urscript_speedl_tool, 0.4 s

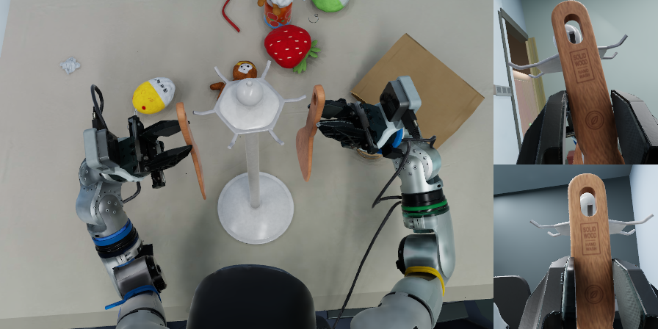R 86 525 299, -79 -60 -13, -19 5 98, 26. L -90 526 271, 81 -59 4, 18 18 -97, 28. Camera 869, -2 91 40, 100 2 0

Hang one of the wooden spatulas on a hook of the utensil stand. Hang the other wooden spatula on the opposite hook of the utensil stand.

speedl(in_tool([-0.021, 0.004, 0.030, 0.00, 0.00, 0.00]), a=5) # right
rq_move(255) # right
speedl(in_tool([-0.018, -0.001, 0.027, -0.01, 0.01, -0.01]), a=5) # left
rq_move(255) # left
